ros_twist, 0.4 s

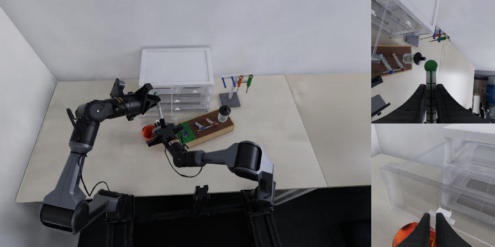R 299 122 184, 84 48 -27, 49 -87 -2, 5. L 270 107 408, 52 -69 -51, 15 -51 85, 10. Camera -159 30 990, 50 -3 -87, -5 -100 1

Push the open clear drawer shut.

right_twist: {linear: {x: 0.147, y: -0.003, z: 0.002}, angular: {x: 0.00, y: -0.02, z: 0.00}}
right_gripper: {position: 0.004}
left_twist: {linear: {x: 0.000, y: 0.000, z: 0.000}, angular: {x: 0.00, y: 0.00, z: 0.00}}
left_gripper: {position: 0.003}
